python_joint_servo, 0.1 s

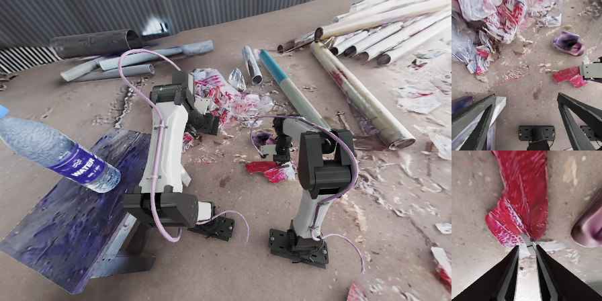R joints 15 109 78 -61 0 -81, 328 -85 70, -3 -1 -100, 100 9 -3, 24. L joints 13 75 92 -80 5 12, 275 220 304, 45 1 -89, 1 -100 -1, 90. Camera -93 -7 707, 56 24 -80, 24 -96 -12
right.servo_j([0.254, 1.903, 1.365, -1.068, 0.007, -1.408])
right.gripper.move(0.024)
left.servo_j([0.230, 1.317, 1.611, -1.400, 0.089, 0.207])
left.gripper.move(0.090)

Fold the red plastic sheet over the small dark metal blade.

right.servo_j([0.419, 1.899, 1.403, -1.098, -0.007, -0.801])
right.gripper.move(0.027)
